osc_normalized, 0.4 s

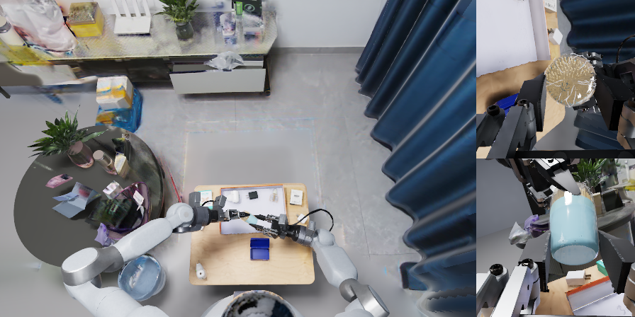R 420 -13 199, 26 96 11, 93 -22 -28, 40. L 435 19 221, 17 -80 -57, -8 -59 80, 40. Camera 64 20 1535, 43 2 -90, 0 -100 -2

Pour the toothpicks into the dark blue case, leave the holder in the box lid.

[0.000, -0.001, -0.001, -0.002, 0.001, 0.001, 1.00, 0.049, 0.103, 0.080, 0.002, -0.002, 0.001, 1.00]
